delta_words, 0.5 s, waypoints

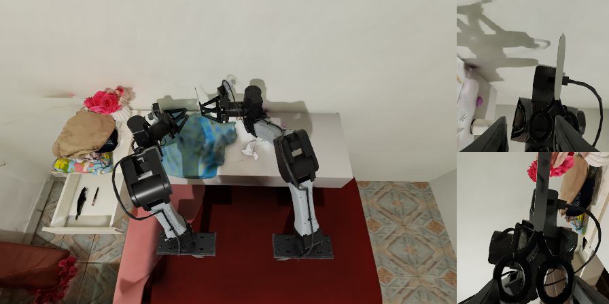R -94 727 545, -100 -2 -5, -3 99 14, 51. L -174 752 546, 75 2 66, -1 -100 5, 35. Camera 1062, -1 89 46, 100 1 0

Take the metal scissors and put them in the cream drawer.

R left 12 down 15 near 5 tipnear 3 ccw 2 close 5 L right 2 up 14 away 8 tipaway 2 tipleft 1 open 1
